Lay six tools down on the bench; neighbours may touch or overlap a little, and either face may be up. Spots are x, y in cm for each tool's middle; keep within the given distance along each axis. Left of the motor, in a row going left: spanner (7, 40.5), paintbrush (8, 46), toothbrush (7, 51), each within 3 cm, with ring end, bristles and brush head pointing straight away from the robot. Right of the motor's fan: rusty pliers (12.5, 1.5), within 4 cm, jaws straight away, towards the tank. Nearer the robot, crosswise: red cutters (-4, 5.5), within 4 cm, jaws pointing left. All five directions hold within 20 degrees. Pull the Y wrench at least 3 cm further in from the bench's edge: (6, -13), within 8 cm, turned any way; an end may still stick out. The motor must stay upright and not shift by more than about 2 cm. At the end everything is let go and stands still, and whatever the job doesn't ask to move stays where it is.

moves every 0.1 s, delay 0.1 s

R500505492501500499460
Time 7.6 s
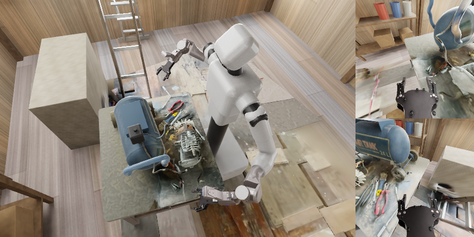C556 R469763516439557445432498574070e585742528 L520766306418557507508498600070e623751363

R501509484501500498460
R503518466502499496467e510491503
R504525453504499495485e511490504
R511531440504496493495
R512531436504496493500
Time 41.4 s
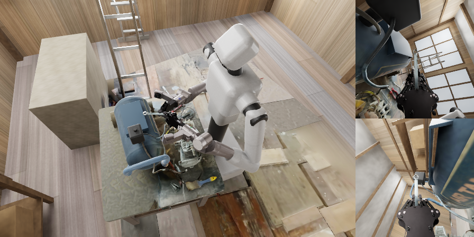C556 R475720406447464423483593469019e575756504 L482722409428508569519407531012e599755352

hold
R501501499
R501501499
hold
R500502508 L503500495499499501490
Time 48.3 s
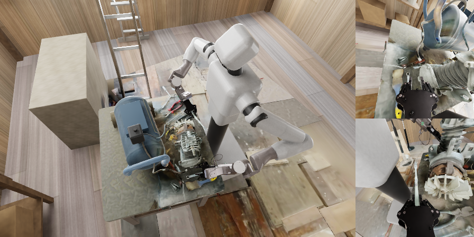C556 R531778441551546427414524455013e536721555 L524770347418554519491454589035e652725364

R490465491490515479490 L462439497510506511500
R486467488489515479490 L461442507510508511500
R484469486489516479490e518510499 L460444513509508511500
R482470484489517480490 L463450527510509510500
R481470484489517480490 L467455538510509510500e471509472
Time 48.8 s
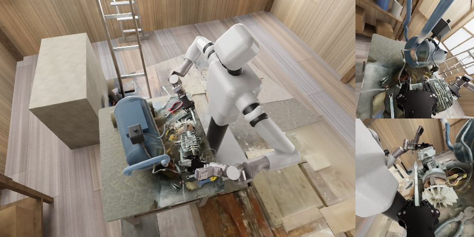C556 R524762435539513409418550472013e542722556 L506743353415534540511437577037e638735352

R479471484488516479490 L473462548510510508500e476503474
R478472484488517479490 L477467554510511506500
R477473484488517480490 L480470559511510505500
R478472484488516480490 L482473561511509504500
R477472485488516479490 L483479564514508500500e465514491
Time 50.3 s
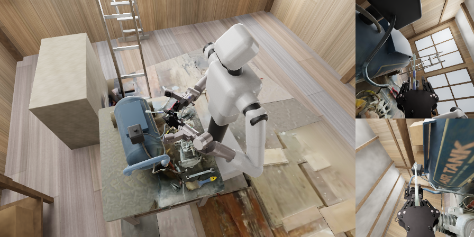C556 R491727410448466421483594471013e576747527 L483723409428509569519407531037e601751345

R499486485497502500490e503509479 L499497499
R498494493e503504488 L499498500500500500462
R498496499 L499499500500500500462
R498498501 L499499499500500500475
R498498501 L500499500500500500490
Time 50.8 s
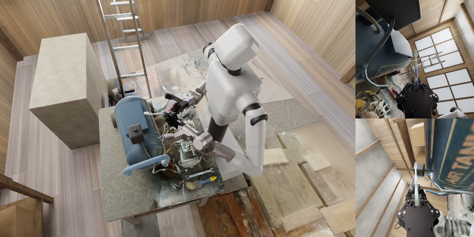C556 R492724406448464423482593469013e577750520 L482722409428509569519407531011e600751345

R498498501 L500500500500500500490
R498498501 L500500500500500500490
R498498501
R498499501
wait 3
R499499501500500500516
R499499501500500500516
R500499500500500500514
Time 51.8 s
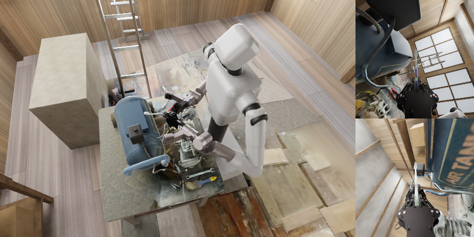C556 R491723407447464423482593469025e577750520 L482722409428509569519407531011e600751345

R502500499
R502500499
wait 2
R500503508 L504500496499500501490
R498505517 L508500492499500502490
R495520528508500503500 L515502484496500504490
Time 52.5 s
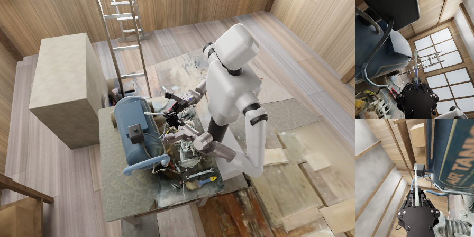C556 R491724410447464423483593468028e577748524 L484721408428507569521407531010e604749344

R494533534516500505500 L521503479495500505490
R494543531523500507500 L526504469493500505490
R496546525527500508500 L529504461492500505490
R497546520529500508500e497480524 L530506450491498503490
R497544519528500509500e497483520 L530507443491496501490
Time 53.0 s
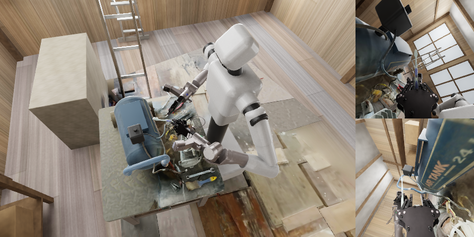C556 R488744423450490414471595506028e575739539 L497721392428508569530414541010e621742343

R497543520528499509533 L531509440490494499490
R497544520528499508533 L531510439489493498490e542472507
R498542520528498508522 L532513441489492496490e540470509
R499541520528498508506 L534519443487491494490
R500540521527497509500 L533529449487490492490
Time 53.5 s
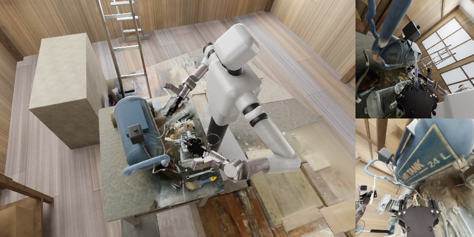C556 R486766433450527417457575550061e571731547 L514727364423524559523423560010e639730348

R502539520527497508500e495492507 L532537455487490491490e531476521
R507539518528497508500e496496504 L529546464487491490490e532467516
R512536514527497508500 L527555469486491488490
R520534508526495507500 L524558474487491488490
R525531503526494507500 L522557476487491488490e516477511
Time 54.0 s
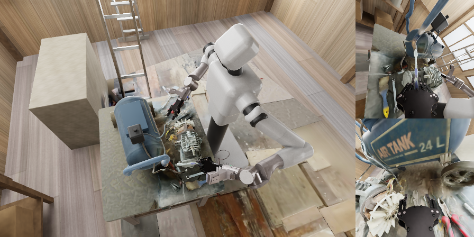C556 R489784442448555434446538575061e568729550 L526748346421547538501438578010e651722357

R528525499524494506500 L522558480487492488490e513479509
R530521497522494505500 L524561481486493488490
R523512496515496504500 L524560485486493489490
R517507496509497502500 L525560486486493488490
R509503498504498501500 L524555490487494489490
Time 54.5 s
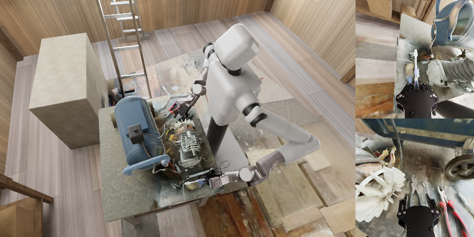C556 R502796443447572455436501577061e567734546 L539780333430571508476467591010e656715362

R503500498 L523549492488495491490
Re504501498 L518536496492496493490
Re504501498 L513525499495497495490e500506509
L505512500497499498490e500505507
L501504500
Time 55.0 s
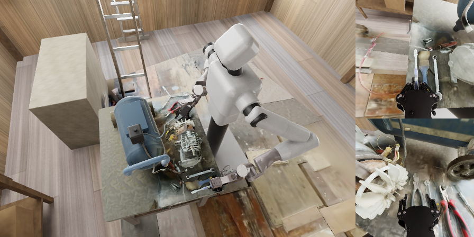C556 R503796442447572455436500577061e568735545 L546796330439579493468484593010e657716366

L499500499
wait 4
R499507501501499499500 L500505499
R498513502 L501511498
R497515503502499499500 L501512499
R498513501501498499500 L500511501
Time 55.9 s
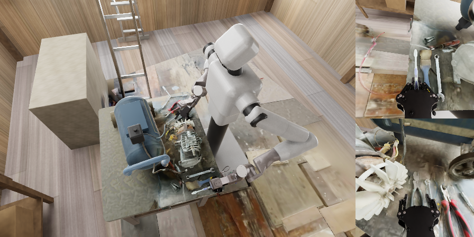C556 R503800443448573455435500576061e567735545 L547800329439579492468484593010e656717366

R499509500 L499507502
R499507501501499499500 L499505502
R500504500501500499460 L499502500500500500514
R499502500500500500460 L499501500500500500514
R500502500500500500460 L499500500500500500512
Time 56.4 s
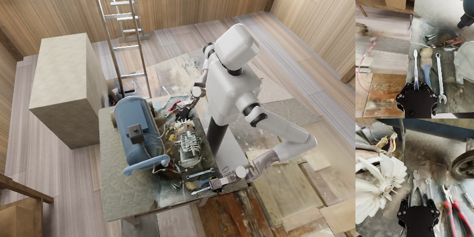C556 R503802443450574455434500575048e566736545 L546802330439578492468484593021e656718366

R500502501500500500460
R500502501501500500460
R500502501501500500460
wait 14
R500495500 L500491500
R499489499 L500482500
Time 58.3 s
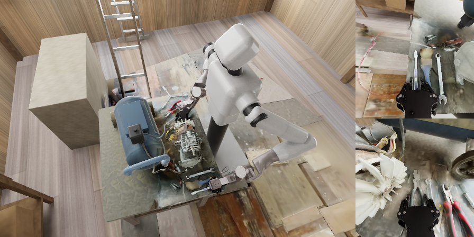C556 R503802443450574456433500575048e567737544 L546801330439579493468483593023e656717365

R488485498499506500490 L500464489500503502500
R475482496498512501490 L502452480502505503500
R468485494498515502490 L504449466502508504500
R468489493497515502490 L505453460502509504500
R472495495498514501490 L507467464500506502500e497494486
